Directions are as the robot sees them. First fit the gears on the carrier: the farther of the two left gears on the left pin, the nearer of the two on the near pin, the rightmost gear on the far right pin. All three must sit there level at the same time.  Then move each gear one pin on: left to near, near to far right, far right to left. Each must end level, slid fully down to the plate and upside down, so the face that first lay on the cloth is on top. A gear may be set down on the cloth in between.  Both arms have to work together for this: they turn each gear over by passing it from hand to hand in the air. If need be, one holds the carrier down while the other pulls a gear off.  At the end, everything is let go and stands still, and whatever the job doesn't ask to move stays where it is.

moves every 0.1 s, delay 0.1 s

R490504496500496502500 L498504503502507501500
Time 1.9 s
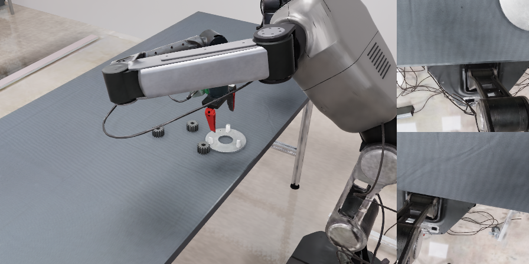C535 R567678600509599489538507592098 L519676517514599505553488584099

R480508493500491504500 L497508506504513501500
R465514485499484506494 L494514510506522502492
R455518480499479508494 L493519512508529502492
R449521476499477509491 L493522512509531502491
R449521475499477509494 L493523511508530502495
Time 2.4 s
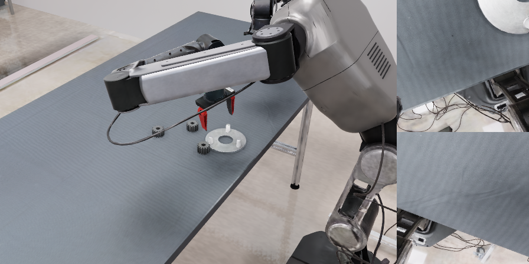C535 R550684594499599489510511599091 L515682523512599511586484549089

R450522475499478509491 L493523511508530502492
R450521474499478509494 L493523512508530501494
R450521473499478509491 L492523511508530501492
R449521473499478509494 L492522511509530502494
R449522474499478509491 L492522512509530502492
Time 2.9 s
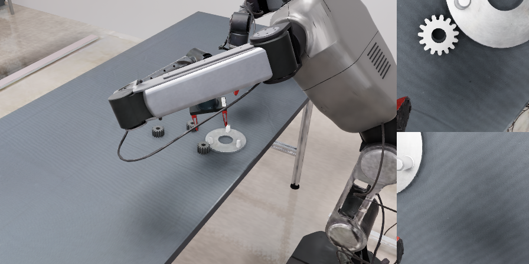C535 R524693583487598486468509594078 L510693530516597518598486490077

R449522474499478509494 L492522512508530502494
R451521474499479509492 L491522512508529502492
R452520474498479508495 L492522512509529502495
R459518478499482507494 L493519510508525502494
R465515481499486506500 L494517508506521502500
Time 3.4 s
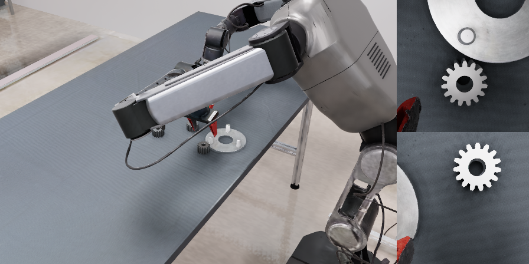C535 R500702573479595478434503575067 L505702536523595522578496438066

R477512485499490504500 L497512506504515501500
R484509489499493503500 L499508504503509500500
R493506493500497501500 L503503503502505499500
R498503495 L504501502
R501502497 L504500501
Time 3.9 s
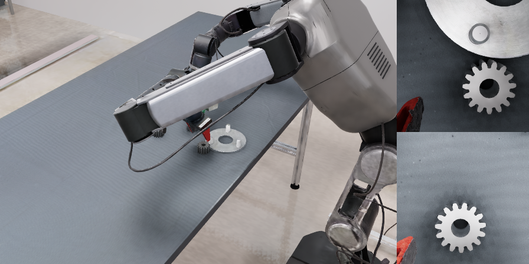C535 R493705569477594475426500567066 L503706538524594522568500426064

R501503499 L503500502
R501503499 L504500501
R501503499 L503500501
R500502499 L503500501
hold
hold
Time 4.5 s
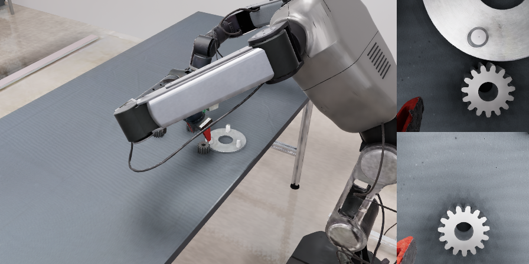C535 R493705569477594475426500568066 L503706538525594523568500426064

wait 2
R501513498 L503503499
R503526495 L507507499
R505532494499499499491 L508514499
R504530494499499499491 L508518498
R501520497499500500494 L505522498499500500491
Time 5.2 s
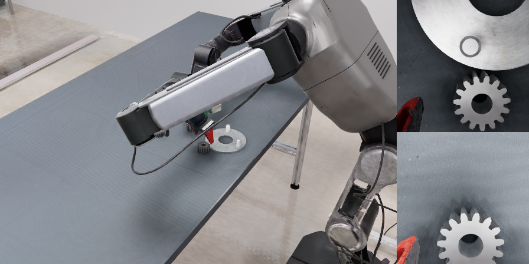C535 R494717568477594475426500568058 L506711538525594523567500426063

R501513498 L503523498499500500491
R500505498 L502518499499499500495
L501513499
R499499499500500501471 L500506500
R499498499500500501471 L499502500
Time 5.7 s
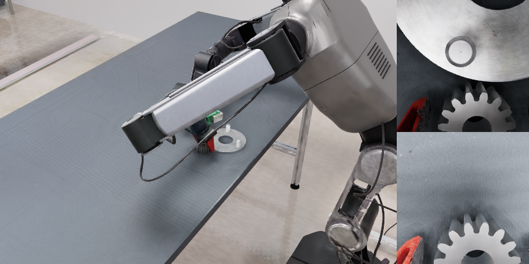C535 R494719568477594475426500568046 L507717537525594522568499426056

R500499499500500500482 L499500500500500500471
R500499500500500500486 L499500500500500500471
R500499499499500500486 L498500500500500500483
R500499500500500500486 L498500500500500500486
L498500500500500500486
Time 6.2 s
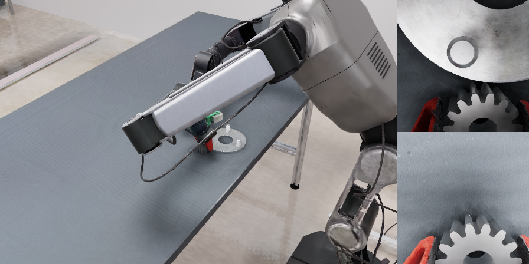C535 R494719568477594475426500568042 L507717538525594523568500426042

L499500500500500500486
R500490500 L499491500
R500481500 L499482500
R509469505500498501490 L504466498
R518461513501497502490 L507454498
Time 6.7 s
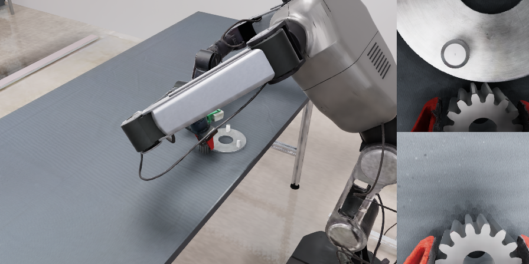C535 R497712566478594473425501566042 L509709537526594521568498427042

R538469522501496501490 L526469490
R549479528501496501490 L541488484502501502490
R557485530501496500490 L552501484
R558487530501496500490 L554504489500502498490
R559487529500496500490 L539504504
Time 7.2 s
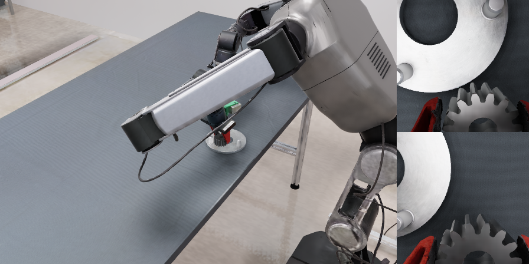C535 R522701577480594472419500559042 L526705531523595522569500427042

R559488528500496500490 L528504513501502498490
R556488528501497500490 L516502515
R554489526501497500490 L510501511
R540491520 L506500506
R528494515501499499490 L504499503
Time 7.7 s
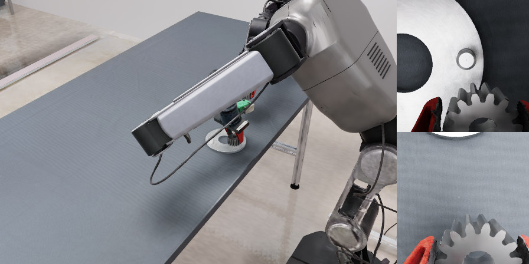C535 R545696586482594471416501555042 L531707535524594522568500427042

R513497508 L502499501
R505499503 L501499501
L501499501
L501499501
L502499501
L501499501
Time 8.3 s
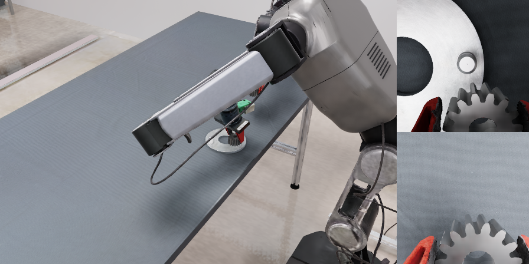C535 R548695588482594471416500554042 L531707536524594522568500427042

hold
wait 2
L506500507
L511501514
L513502517
L512502515
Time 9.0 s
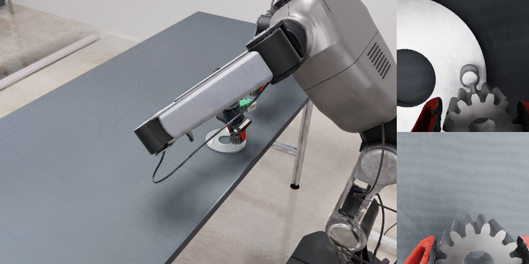C535 R548695588482594471416500554042 L534707540524594522568500426042

L508503510
L505504507
L502505503
L500507501
L500508500
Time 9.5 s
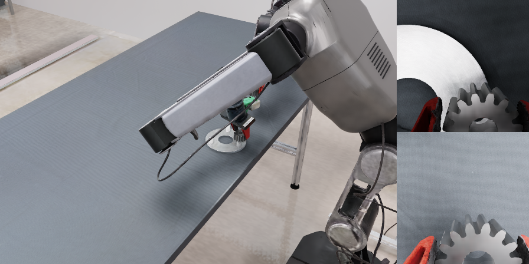C535 R548695588482594471416500554042 L536709542524594523568500426042

L500509499
L501507499
L501505498
L500502499
hold
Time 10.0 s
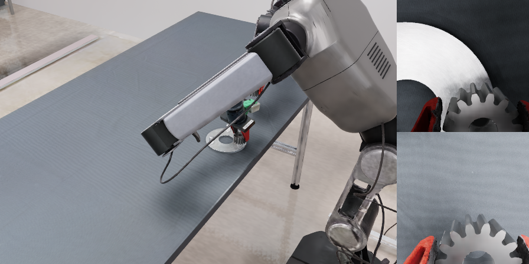C535 R548695588482594471416500554042 L536710543524594523568500426042

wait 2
L500506499
L500511499
L501512499
L500511499
L500507499
L499504499
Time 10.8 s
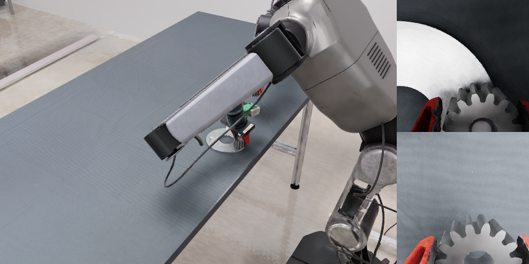C535 R548695588482594471416500554042 L536715543525594523568500426042

L499502499500500500521
L499502499500500500521
L499502498499499500516
L498502498
L498501499
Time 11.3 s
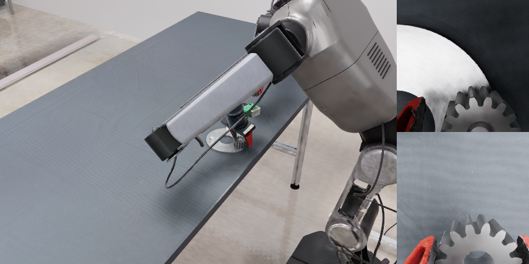C535 R548695588482594471416500554042 L537715543526594523567500426062

L498501499
L498501499
hold
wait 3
L500492500
L500484500
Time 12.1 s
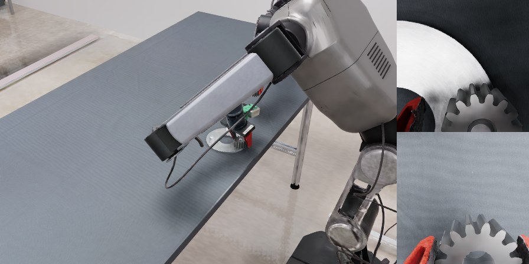C535 R548695588482594471416500554042 L537714542525594522569499427062

L491473504
L479467509501500501500
R493505496 L458476516502497502500
R487511491 L443489519503495503500
R474521480 L433498518501493503500
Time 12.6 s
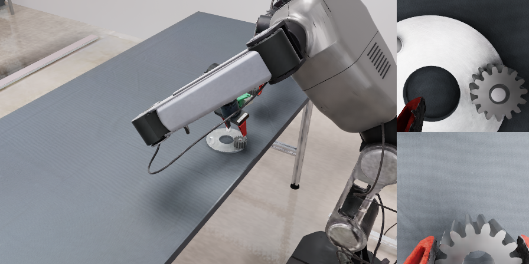C535 R545698587482594472416500554042 L523705547525594524571498429062

R466528472 L434499516500492502500
R466524466 L435498517501492502500
R472518464 L436497517501493502500
R479511468 L437497516500493502500
R484507473 L438497517501493502500
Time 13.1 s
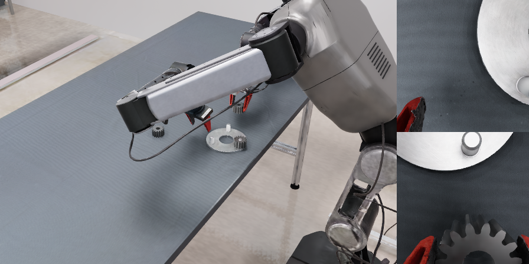C535 R532707573482594471416500554042 L494706554522594526578499438062

R490504481 L440497518501494501500
R492503487 L442497517501494501500
R495502493 L451496516501494501500
R497501497 L460496514501496501500
L474496513501498500500
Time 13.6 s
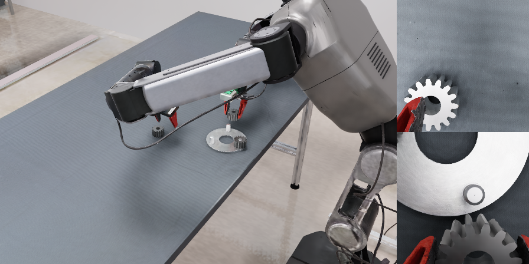C535 R530708569482594471415500553042 L471707558519594527584499445062

L483496512
L494496509
L500497507
L503497505
L502497505
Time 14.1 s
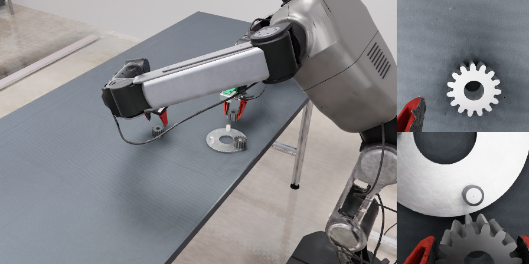C535 R529708569482594471415500553042 L466706559518594527585499447062

L502497505
L502497505
L502498504
L501499503
hold
hold
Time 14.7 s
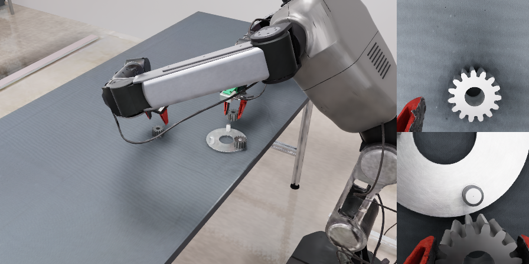C535 R529708569482594471415500553042 L467706561519594528584500446062

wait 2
R496501493 L501511502
R492502485 L502521503500499500500
R491502482 L504527502500499500494
R493501483 L507530500499500499494
R495502489 L505524499
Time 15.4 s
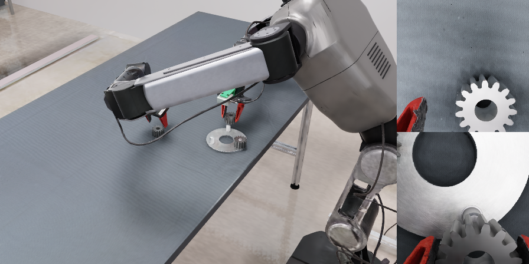C535 R526709564482594471416500554042 L466712562518594529585501447057

R497503493 L505517499
R499505497 L504509499
R500506499 L503505499
R500507500 L501503498500500500470
R500507499 L501502498500500500470
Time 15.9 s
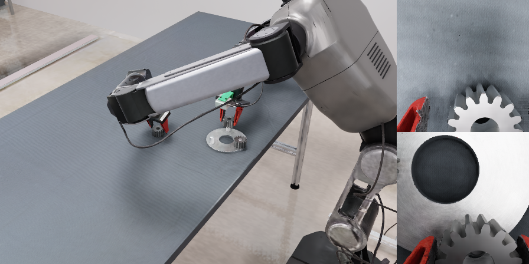C535 R525712562482594472416500554042 L467716562518594529585500447045

R501505499 L501502498500500500483
R501501499 L500502498500500500487
L500502498500500500487
L501502499500500500487
L501502499
hold
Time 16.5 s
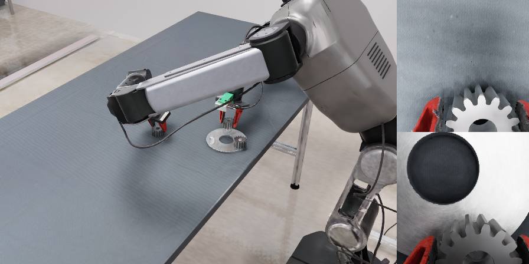C535 R525713562482594472416500554042 L467716562518594529584500446041

L501501499
hold
R500505499
R500510499
R501513500
R501512500
R501508500
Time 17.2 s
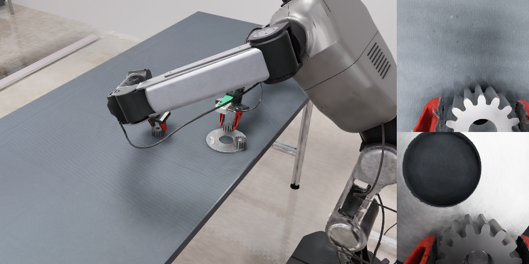C535 R525716562482594471415500553042 L467716562518594529584500446041

R500505500
R500502500500500500522
R500502500500500500522
R500502501500501500516
R501503502
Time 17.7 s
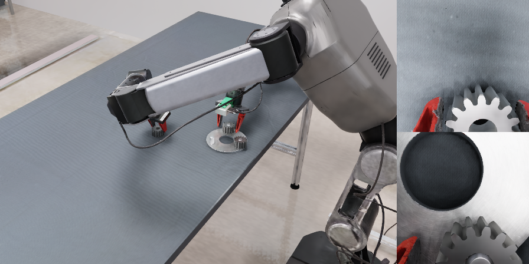C535 R525717562481594471415500553062 L467716562518594529584500446041

R501502501
hold
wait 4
R500493501 L501492500
R500485501 L501483500
R503471507 L503465497
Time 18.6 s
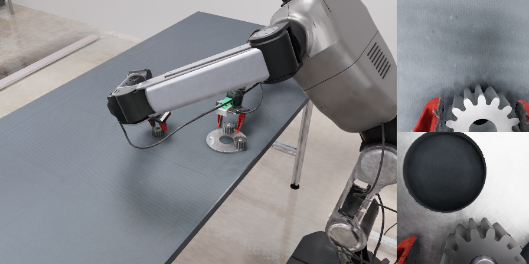C535 R527714561482594470416501554062 L470715561520594528584499446041

R505460514 L501448497
R513463530 L512455486
R521469542 L526473474501500503490
R525476547 L539489462
R524478544 L542496459
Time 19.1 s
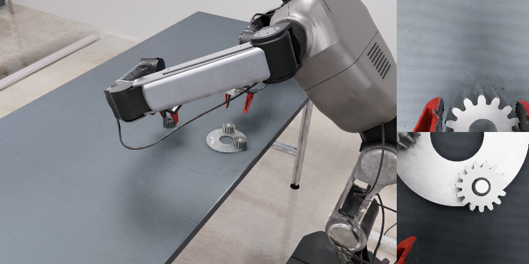C535 R535700573482594470415501553062 L482703553519594528584499446041

R517484533 L542498459
R511489524 L543498460
R504494512 L541499468
R501496504 L539501477
R499498501 L527502495
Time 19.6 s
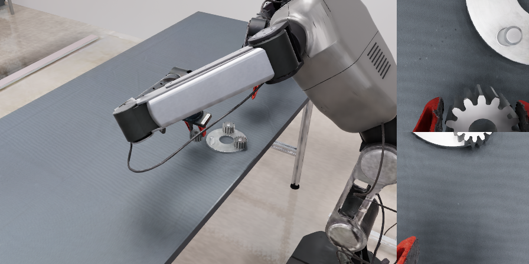C535 R540696583481594471416500554062 L504704537518594528585499447041

R499498500 L517502508
R499498501 L507500514
R499498501 L505498513
L501497508
L499496505
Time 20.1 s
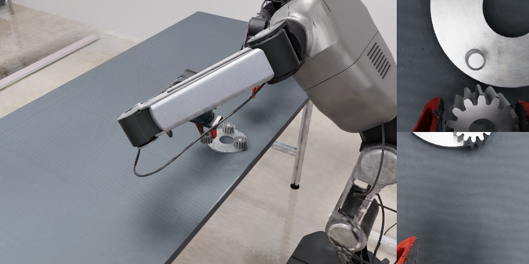C535 R540696583481594471416500554062 L509706540519594528584499446041

L497496504
L497496503
L496496503
L497496503
L498496503
L498496503
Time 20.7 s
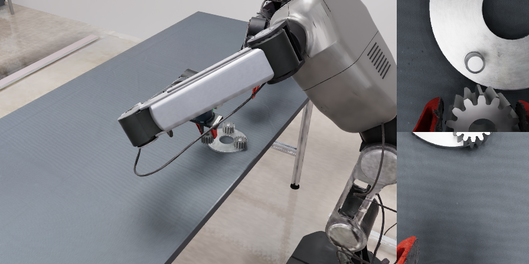C535 R540695583481594471416500554062 L509706540519594527584499446041

L498497502
hold
hold
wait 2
L506501507
L512502514
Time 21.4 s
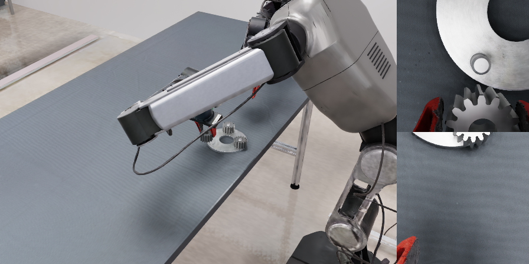C535 R540695583481594471416500554062 L509705541518595527585499447041

L515502517
L515503515
L511505510
L509506506
L505507503
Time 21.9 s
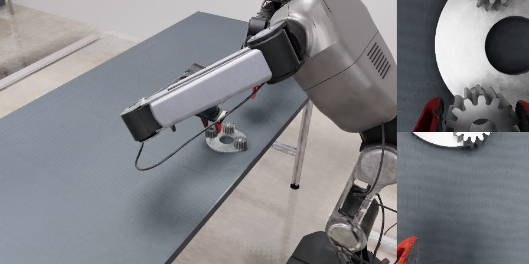C535 R540695583481594471416500554062 L513706547518594528584500446041

L503508500
L502509499
L502510499
L502508499
L502505499
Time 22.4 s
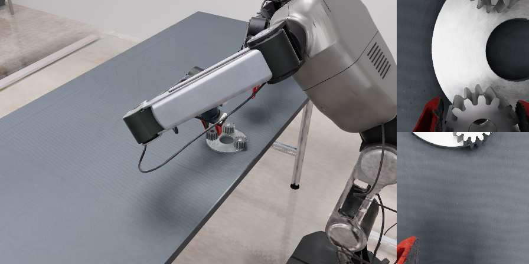C535 R540695583481594471416500554062 L513709547518594528584500446041

L502503500
L502502500
L502502500
L502502500
L502502500
hold
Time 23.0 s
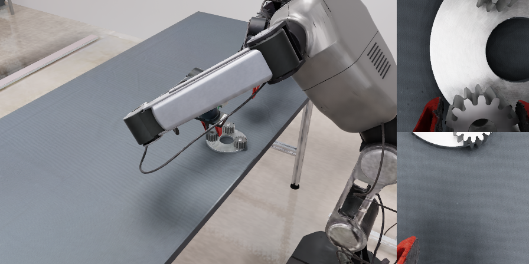C535 R540695583481594471416500554062 L513709547518594528584500446041

hold
L501505500
L500510500
L501512500
L501511499
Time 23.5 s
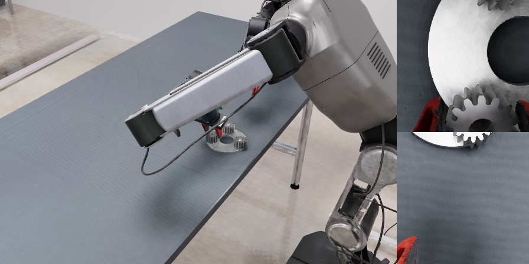C535 R540695583481594471416500554062 L513713547518594528584500446041

L501507499
L501503500
L500501500500500500523
L500501500500500500523
L500502499500500500517
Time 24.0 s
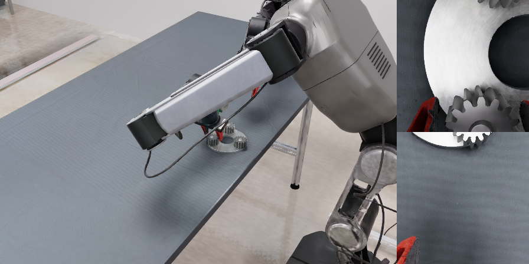C535 R540695583481594471416500554062 L514714547518594528584500446061

L500502498
L500501498
hold
L498501499
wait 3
L500492500
L500485500
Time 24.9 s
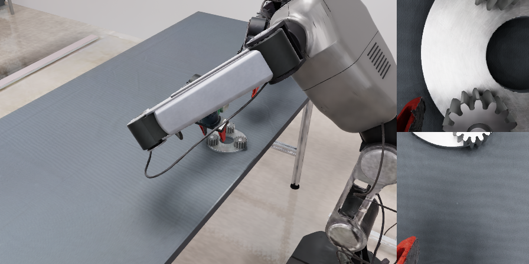C535 R540695583481594471416500554062 L514714547519594528584500446062

R494503491 L496472494
R488506483 L490462488
R478511467 L480466470
R472516455 L471475456
R474519453 L470483449499497502500
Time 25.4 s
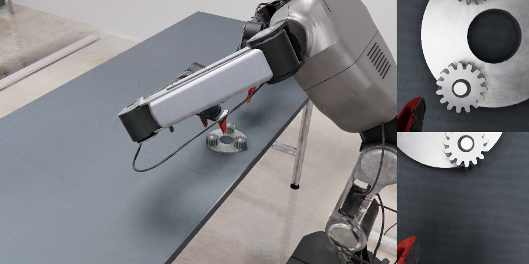C535 R531700572481594472416499554062 L511700536520594529583499444062

R479519458 L471485450499496502500
R488516472 L478489463499497501500
R492512481 L483492474499497501500
R497507489 L490495487
R499503494 L495497495
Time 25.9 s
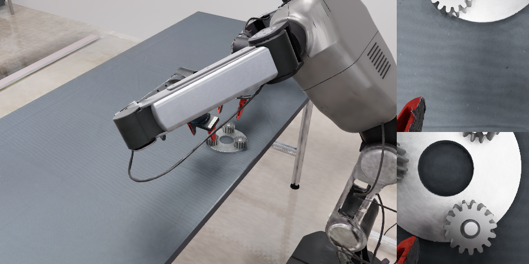C535 R525705562481594471416500554062 L505696523518594528584500446062

R501502498 L497498499
R501502499 L499498500
R501502499 L499498500
R501502499 L499498500
hold
hold
